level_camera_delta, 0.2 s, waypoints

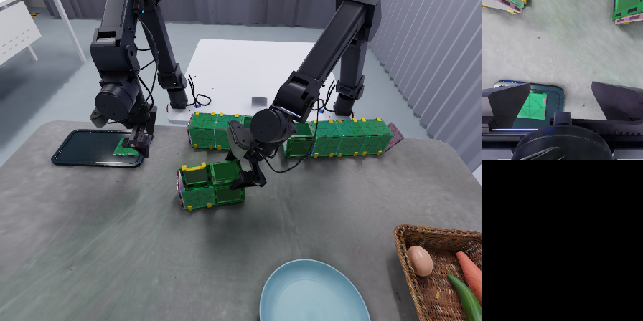R -246 471 505, 1 100 -1, 9 -1 -100, 87. L -20 483 411, -66 74 -13, 19 0 -98, 81. Camera 560, 1 73 69, 100 -1 0

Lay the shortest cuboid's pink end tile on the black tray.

R521488488501499501501 L500500500500500500468
